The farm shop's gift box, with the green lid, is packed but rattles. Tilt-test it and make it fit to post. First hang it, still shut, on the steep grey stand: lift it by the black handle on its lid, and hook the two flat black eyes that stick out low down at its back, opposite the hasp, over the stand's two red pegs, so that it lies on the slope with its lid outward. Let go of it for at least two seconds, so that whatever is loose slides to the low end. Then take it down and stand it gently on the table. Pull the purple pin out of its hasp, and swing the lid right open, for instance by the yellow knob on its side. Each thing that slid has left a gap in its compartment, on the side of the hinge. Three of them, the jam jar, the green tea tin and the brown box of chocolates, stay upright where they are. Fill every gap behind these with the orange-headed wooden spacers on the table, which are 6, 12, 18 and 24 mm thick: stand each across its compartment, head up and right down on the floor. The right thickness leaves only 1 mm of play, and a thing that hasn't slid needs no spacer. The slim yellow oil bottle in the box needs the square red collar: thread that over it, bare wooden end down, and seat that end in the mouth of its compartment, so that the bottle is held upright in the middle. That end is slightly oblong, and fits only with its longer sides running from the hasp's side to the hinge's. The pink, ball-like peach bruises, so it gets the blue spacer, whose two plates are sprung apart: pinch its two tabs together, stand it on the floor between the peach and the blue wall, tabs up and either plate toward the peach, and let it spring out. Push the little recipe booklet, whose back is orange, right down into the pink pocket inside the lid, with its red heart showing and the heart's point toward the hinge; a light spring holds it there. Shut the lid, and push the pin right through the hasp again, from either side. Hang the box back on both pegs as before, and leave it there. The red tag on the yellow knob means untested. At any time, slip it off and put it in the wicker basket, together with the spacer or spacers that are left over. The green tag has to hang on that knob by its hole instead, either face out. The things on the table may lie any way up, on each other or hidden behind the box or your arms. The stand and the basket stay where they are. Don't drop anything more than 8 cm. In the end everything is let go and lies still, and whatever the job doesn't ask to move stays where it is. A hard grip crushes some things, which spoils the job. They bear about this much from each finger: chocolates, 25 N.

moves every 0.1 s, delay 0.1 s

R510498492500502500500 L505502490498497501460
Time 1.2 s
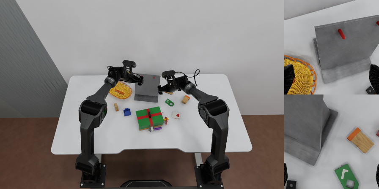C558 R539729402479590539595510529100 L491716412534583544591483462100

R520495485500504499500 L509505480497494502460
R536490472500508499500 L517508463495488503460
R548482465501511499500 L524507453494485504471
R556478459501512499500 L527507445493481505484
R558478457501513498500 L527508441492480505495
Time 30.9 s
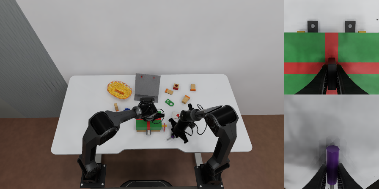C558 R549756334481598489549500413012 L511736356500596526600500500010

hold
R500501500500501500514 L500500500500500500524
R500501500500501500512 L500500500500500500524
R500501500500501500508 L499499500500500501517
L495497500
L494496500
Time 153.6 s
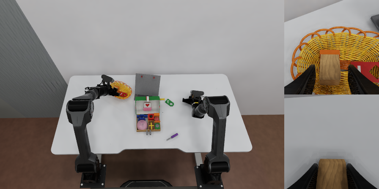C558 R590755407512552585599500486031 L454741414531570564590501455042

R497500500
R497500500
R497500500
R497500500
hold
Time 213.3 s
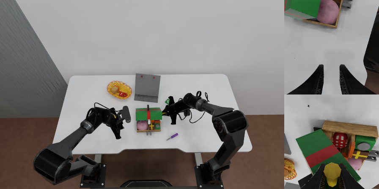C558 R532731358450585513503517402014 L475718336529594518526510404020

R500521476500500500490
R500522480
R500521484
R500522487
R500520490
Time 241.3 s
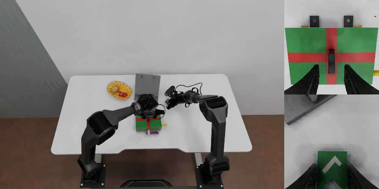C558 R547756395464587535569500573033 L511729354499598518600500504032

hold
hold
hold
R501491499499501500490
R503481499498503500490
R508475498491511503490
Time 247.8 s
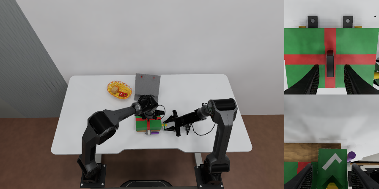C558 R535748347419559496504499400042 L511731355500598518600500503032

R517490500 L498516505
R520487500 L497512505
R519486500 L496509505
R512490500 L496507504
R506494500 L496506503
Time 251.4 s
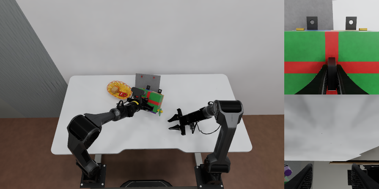C558 R541743347419559496505500400042 L507720379542560568589487457010

L501485533522474491491
L501486526522478497491
L501484522522481501491
L503477519520487504491
L504472516518491504491
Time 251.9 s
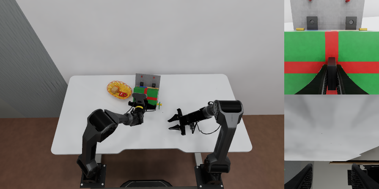C558 R541743347419559496505500400042 L505729387518546587598496481010

L505468513514494501491
L506466511512496497491
L507466510510497495491
L507466510510498494491
L507466509509498494491
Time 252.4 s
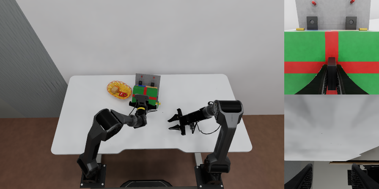C558 R541743347419559496505500400042 L505730388511541590599505485010

L507466509509498494491
L506470508508498495491
L504478505506499496491
L501488502503500498491
L500497500
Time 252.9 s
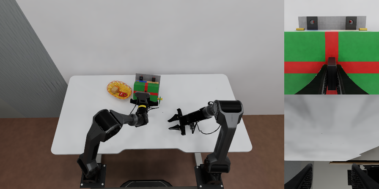C558 R541743347419559496505500400042 L507722391511533594599501488010

hold
hold
hold
hold
hold
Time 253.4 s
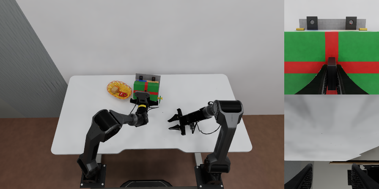C558 R541743347419559496505500400042 L507721391511533594599501488010

hold
L500502499
hold
hold
hold
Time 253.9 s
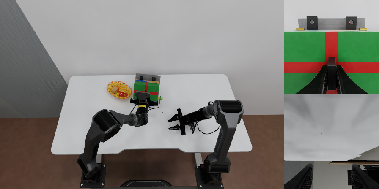C558 R541743347419559496505500400042 L507721391512533594599501487010

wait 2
L500502503
L500504505
L500504505
L502505505499500499491
L503506506
L503504506
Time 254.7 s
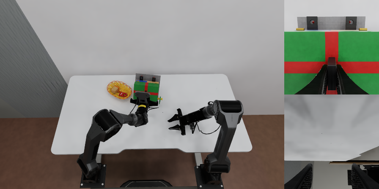C558 R541743347419559496505500400042 L507723391512534593599501487010

L502503505
L502501504
L502500503
L502501502
L502501502
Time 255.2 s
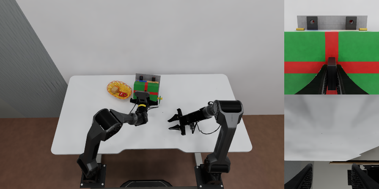C558 R541743347419559496505500400042 L507723392512534593599500487010

L502501502
hold
hold
hold
hold
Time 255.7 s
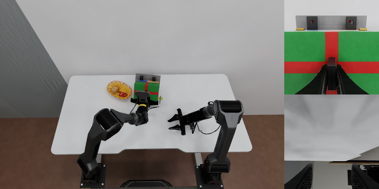C558 R541743347419559496505500400042 L507724393512534593599500487010

L499500502
L499501503
L500501503
hold
hold
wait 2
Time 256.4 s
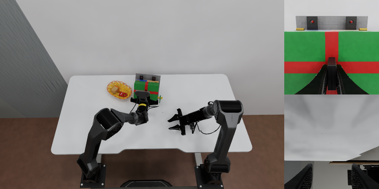C558 R541743347419559496505500400042 L507724394512534593599500487010

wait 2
L501501503
L501503506
L501504507
L501503505
L501503505
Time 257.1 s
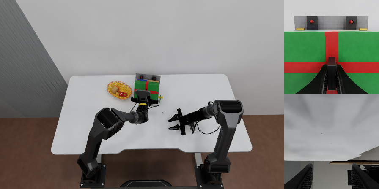C558 R541743347419559496505500400042 L507725395512534593599500487010

L501503506
L501503507
L501502505
L500501503
hold
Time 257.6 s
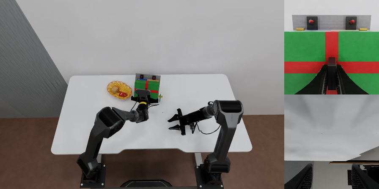C558 R541743347419559496505500400042 L508726398512534593599500487010

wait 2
L501500500500499500528
L501500500500500500528
L499502499500500501520
L498514495496501502500
L497517494495500503500
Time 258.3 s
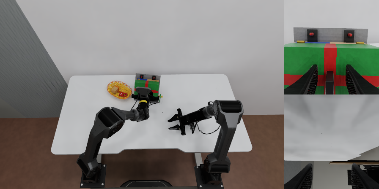C558 R541743347419559496505500400042 L509721399512529595599499488036

L498517494495500502500
L498515495496500502500
L499512496497500502500
L500507497
L499500488
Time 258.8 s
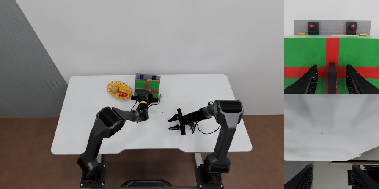C558 R541743347419559496505500400042 L508724398511532594599500488036

L498494478
L497488469
L496480467
L495480474503499499500
L495483480503499499500
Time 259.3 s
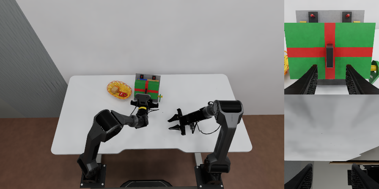C558 R541743347419559496505500400042 L507724387512535593599501487036

L496487490
L498490497
L498491501
L498491501
L499491501
L499491502
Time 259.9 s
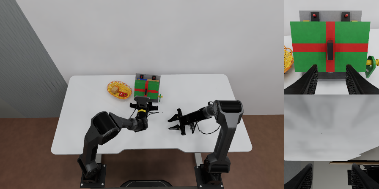C558 R541743347419559496505500400042 L506722383512535593599500487036

L499493501
L500495501
L500497501
hold
hold
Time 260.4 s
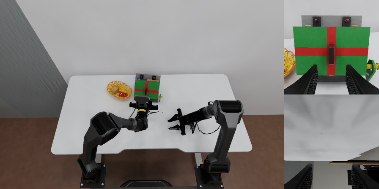C558 R541743347419559496505500400042 L506720384512533594599500488036

hold
hold
hold
hold
hold
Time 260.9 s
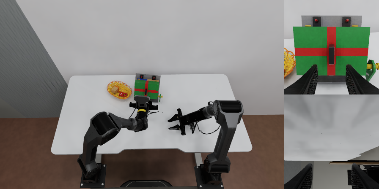C558 R541743347419559496505500400042 L506720384512533594599500488036

hold
hold
hold
hold
hold
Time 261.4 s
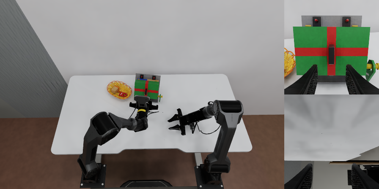C558 R541743347419559496505500400042 L506720384512533594599500488036

done
